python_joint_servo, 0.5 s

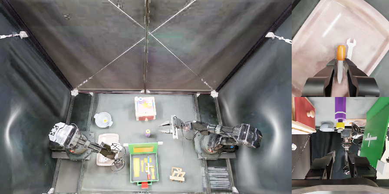R joints -28 -19 62 -51 -38 35, 79 -100 186, -2 97 -26, -100 -2 0, 24. L joints -17 6 43 11 60 26, -27 248 20, 27 21 -94, 62 -79 0, 11. Camera -204 20 1248, 43 -2 -90, 0 -100 2
right.servo_j([-0.491, -0.336, 1.083, -0.886, -0.667, 0.608])
right.gripper.move(0.024)
left.servo_j([-0.300, 0.103, 0.751, 0.191, 1.050, 0.457])
left.gripper.move(0.011)

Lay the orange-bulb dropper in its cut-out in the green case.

left.servo_j([-0.408, 0.027, 0.580, 0.187, 1.257, 0.580])
left.gripper.move(0.000)
